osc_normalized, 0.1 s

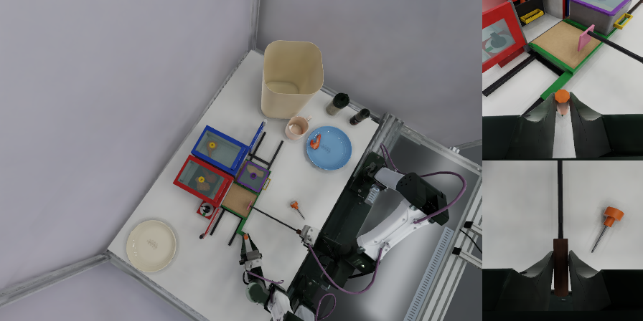R 138 71 83, 75 6 -66, 8 -100 0, 18. L 317 200 63, 72 -68 -15, -68 -73 0, 16. Camera 405 95 986, 10 -15 -98, -84 -54 0

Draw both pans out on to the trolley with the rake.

[0.000, 0.000, 0.000, 0.000, 0.000, 0.000, 1.00, 0.007, -0.001, 0.012, -0.003, -0.019, 0.011, 0.79]
